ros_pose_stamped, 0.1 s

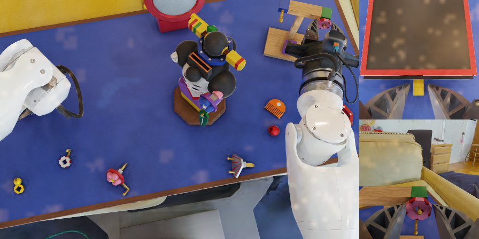R 491 -343 331, 89 -38 -25, -39 -92 0, 30. L 454 289 246, 31 27 -91, 66 -76 0, 21. Camera 78 31 1036, 34 -5 -94, -15 -99 0
right_pose: {position: {x: 0.4910, y: -0.3433, z: 0.3315}, orientation: {x: 0.774, y: -0.156, z: 0.602, w: 0.123}}
right_gripper: {position: 0.0297}
left_pose: {position: {x: 0.4544, y: 0.2889, z: 0.2462}, orientation: {x: -0.916, y: -0.342, z: -0.198, w: 0.073}}
left_gripper: {position: 0.0214}

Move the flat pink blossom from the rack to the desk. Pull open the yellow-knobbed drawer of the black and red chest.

right_gripper: {position: 0.0000}
left_pose: {position: {x: 0.4552, y: 0.2895, z: 0.2405}, orientation: {x: -0.917, y: -0.340, z: -0.198, w: 0.073}}
left_gripper: {position: 0.0175}
